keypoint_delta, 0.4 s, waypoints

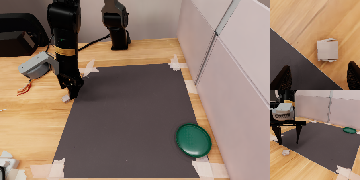R -250 327 278, -31 91 -29, -70 0 72, 59. Camera 370, -6 78 63, 100 8 0

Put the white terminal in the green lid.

R480518496494501506502499500
